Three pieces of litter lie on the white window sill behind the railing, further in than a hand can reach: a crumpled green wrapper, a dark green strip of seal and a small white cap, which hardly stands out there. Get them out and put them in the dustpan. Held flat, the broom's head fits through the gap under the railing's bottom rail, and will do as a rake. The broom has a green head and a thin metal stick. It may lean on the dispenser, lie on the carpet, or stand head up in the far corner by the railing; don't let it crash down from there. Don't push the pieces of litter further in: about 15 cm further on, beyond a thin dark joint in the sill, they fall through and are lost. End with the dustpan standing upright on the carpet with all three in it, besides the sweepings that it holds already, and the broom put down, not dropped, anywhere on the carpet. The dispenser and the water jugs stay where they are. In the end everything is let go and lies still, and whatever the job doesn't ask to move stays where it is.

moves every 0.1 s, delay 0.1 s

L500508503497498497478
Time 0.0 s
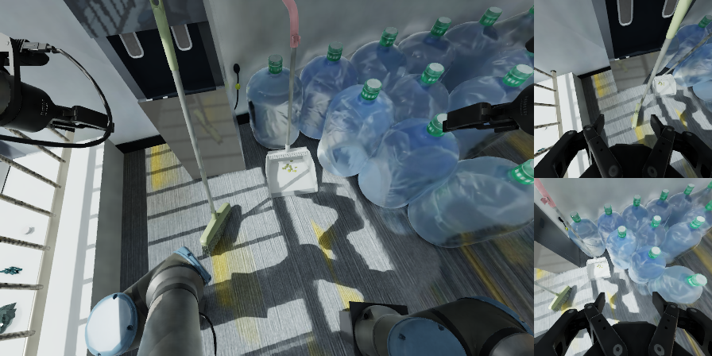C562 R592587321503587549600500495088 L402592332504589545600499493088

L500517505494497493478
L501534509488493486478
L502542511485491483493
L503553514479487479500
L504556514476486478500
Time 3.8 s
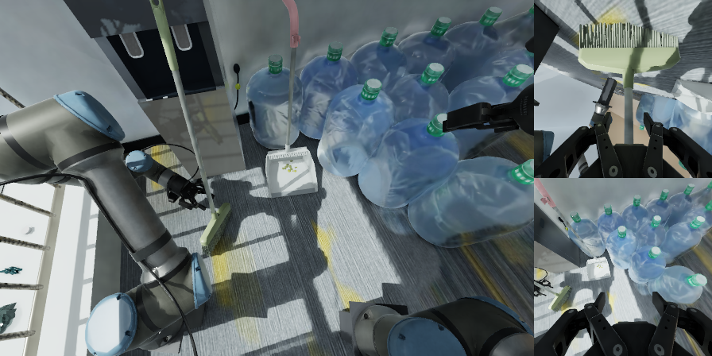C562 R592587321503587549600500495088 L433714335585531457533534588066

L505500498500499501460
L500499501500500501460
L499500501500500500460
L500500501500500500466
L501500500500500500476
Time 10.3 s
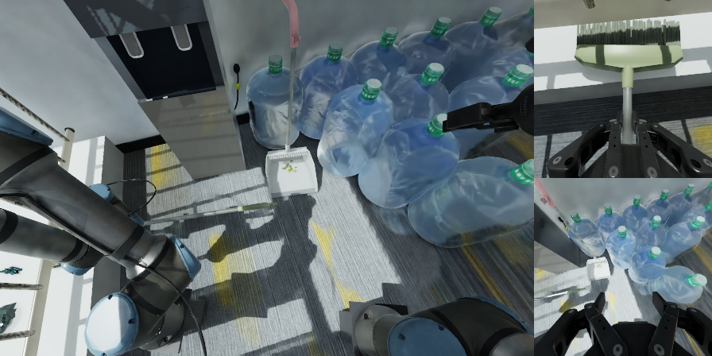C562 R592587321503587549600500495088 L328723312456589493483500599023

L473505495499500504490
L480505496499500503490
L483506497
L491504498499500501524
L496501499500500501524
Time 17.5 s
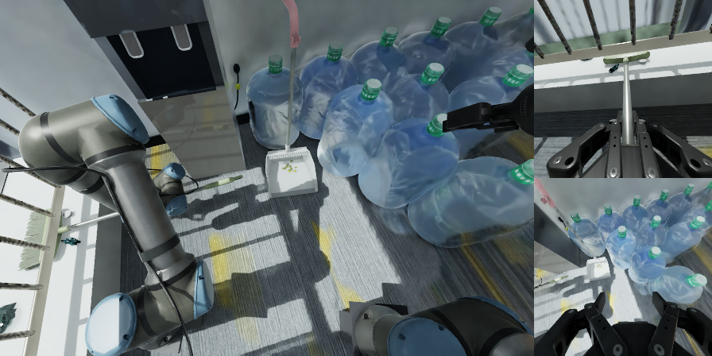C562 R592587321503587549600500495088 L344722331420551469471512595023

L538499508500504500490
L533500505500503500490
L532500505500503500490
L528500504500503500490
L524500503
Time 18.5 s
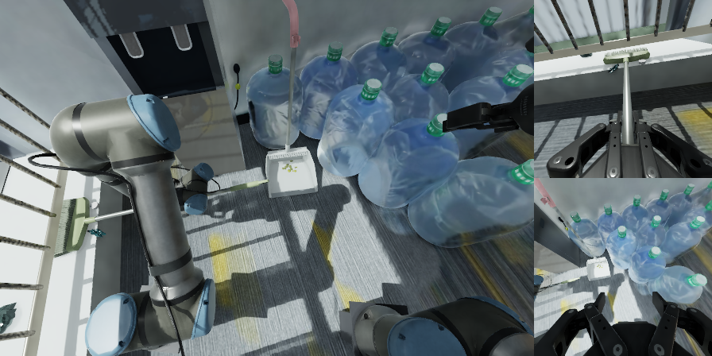C562 R592587321503587549600500495088 L368722334417551476479512597023

hold
L496499500
L492499499
L489499497
L488500496
L488500495
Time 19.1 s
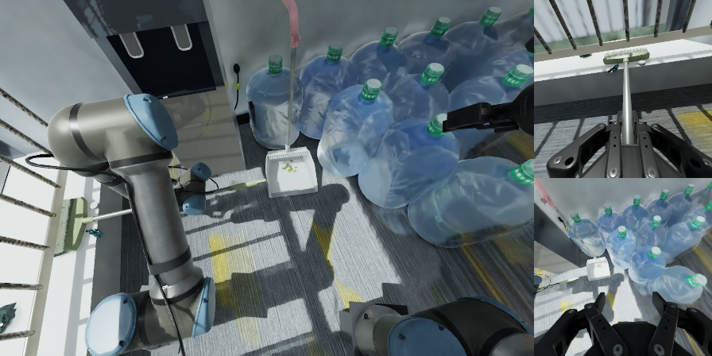C562 R592587321503587549600500495088 L366721334417551476479511597023

L488500496
L486497495499500502490
L483493495499500504490
L480494494499499503490
L479497494
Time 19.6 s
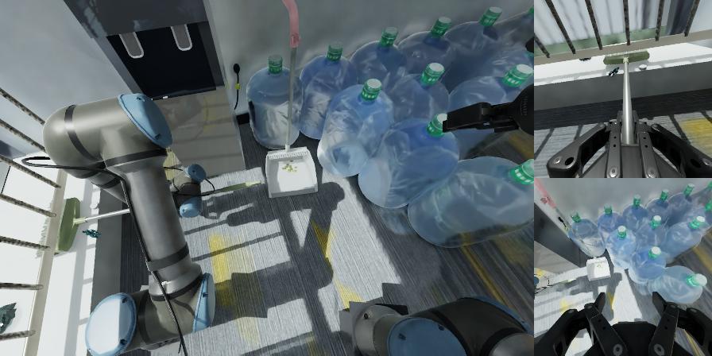C562 R592587321503587549600500495088 L359720333416549476479511597023

L487501496
L495501498
hold
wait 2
L490500500500498500490
L480500500500496499490
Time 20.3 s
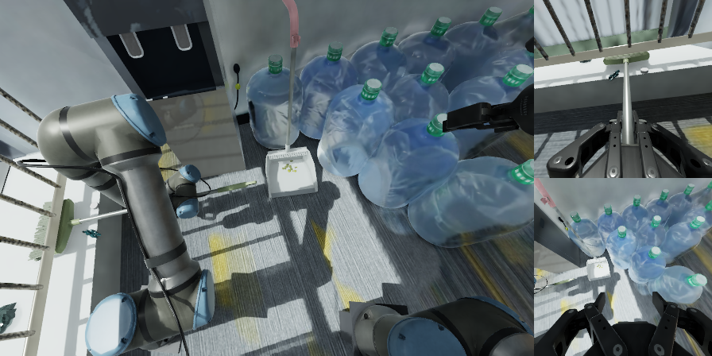C562 R592587321503587549600500495088 L355719332416548475478512597023

L461499498500495498490
L450499496500494497490
L437497493500494498490
L433498491500494499490
L431498487500495499490
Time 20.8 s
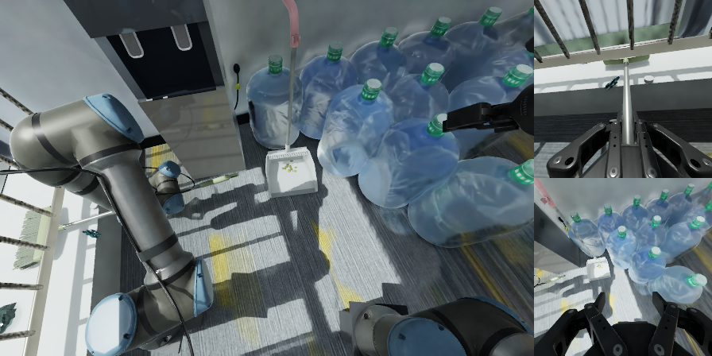C562 R592587321503587549600500495088 L335719330420551468470512595023

L431499485500495499490
L432499482500496499490
L432499481500496500490
L435500474500497500490
L438501469500496500490
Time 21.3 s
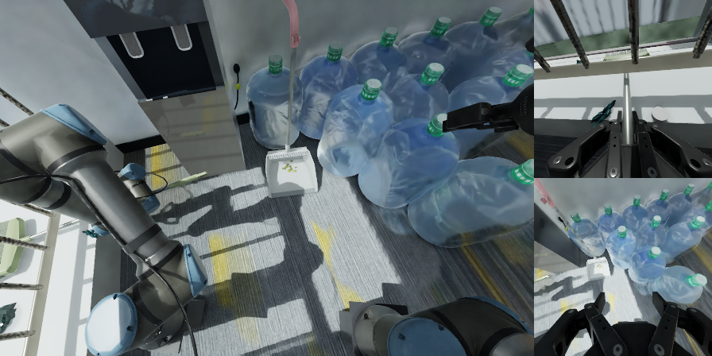C562 R592587321503587549600500495088 L304718323423551463464513592023

L450503455500496501490
L459504446500496501490
L479504437500497501490
L493504436500497500490
L508503437500496500490
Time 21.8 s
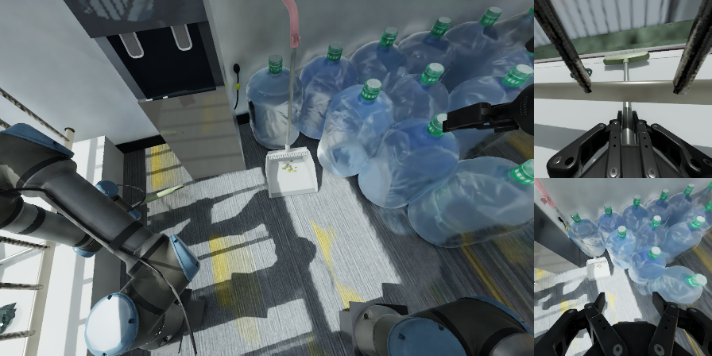C562 R592587321503587549600500495088 L285719301424550458459512590023

L512502439500496500490
L514501446500495500490
L512500452500494500490
L515500473500494499490
L521499487500496499490
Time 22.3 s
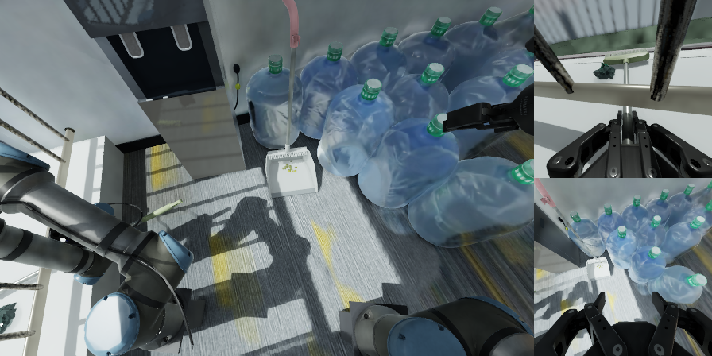C562 R592587321503587549600500495088 L290720276428550453452513587023

L527499504500498498490
L530497510
L535498516501501499490
L541499516501502499490
L544499516501503499490
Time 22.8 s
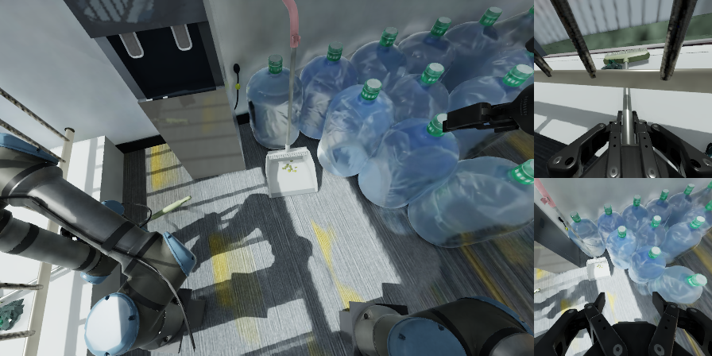C562 R592587321503587549600500495088 L304720278430552451450513586023

L545499516500503500490
L545499516500503500490
L546500515500503500490
L546500514501504500490
L547499514501505500490
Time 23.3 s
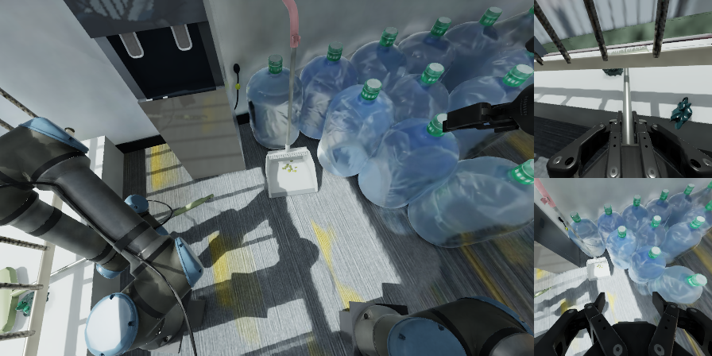C562 R592587321503587549600500495088 L325720285428553455454514588023

L547499514500505500490
L547499513500505500490
L546499512500505500490
L547499511501506500490
L544499511501506500490
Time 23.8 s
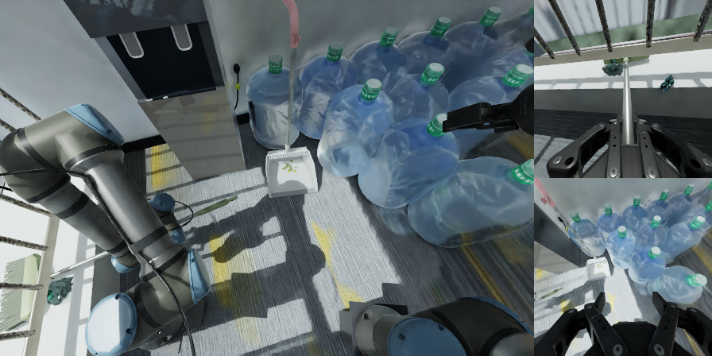C562 R592587321503587549600500495088 L346720291425553461462513591023

L541500510501506500490
L532500509500504500490
L527500508500503500490
L521499506
L519499506501502500490
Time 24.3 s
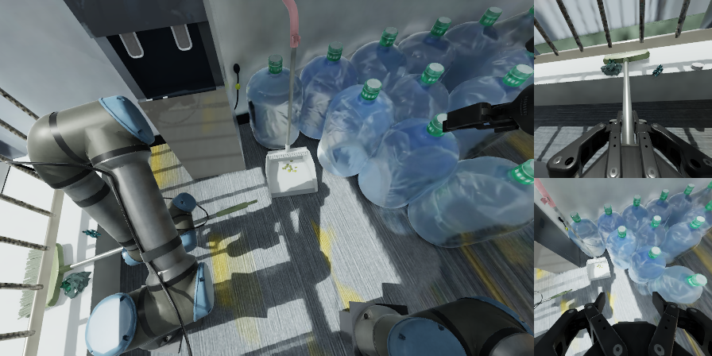C562 R592587321503587549600500495088 L362720295422553466468513594023

L512500503
L505500502
hold
hold
hold
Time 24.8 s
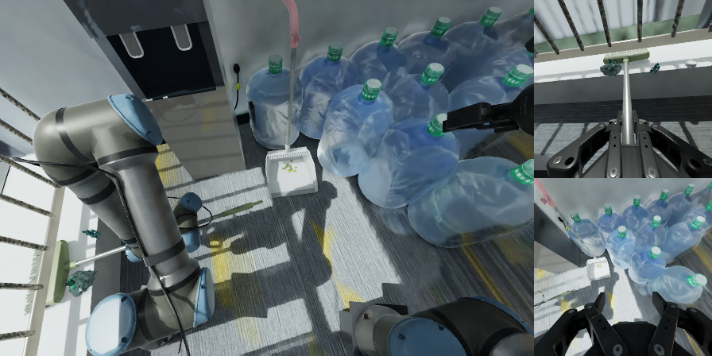C562 R592587321503587549600500495088 L366719296421553468470512594023

L493496506
L486493511500501499490
L476490528500504498490
L472491540500507498490
L470492557501510498490
L472493562502511498490
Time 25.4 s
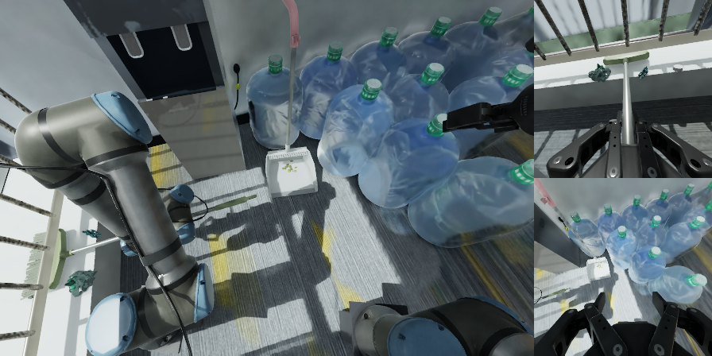C562 R592587321503587549600500495088 L357716306421554472475513596023

L477491566503511497490
L481489565503511497490
L495484553503511496490
L506480542503511495490
L528473523503510493490
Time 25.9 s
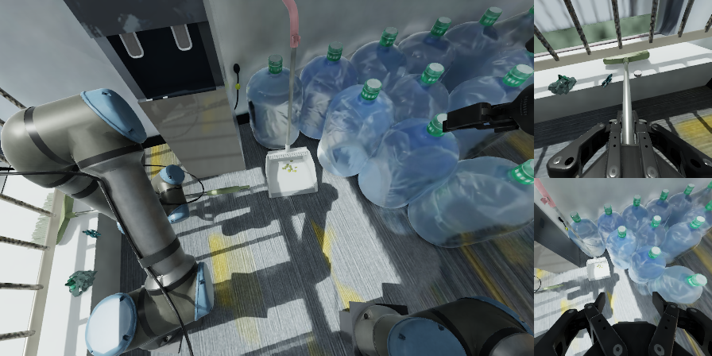C562 R592587321503587549600500495088 L350711333420559488493510599023

L541468513504510492490
L558469502504511494490
L565472499504513496490
L573484497503514501490
L574492498502514504490
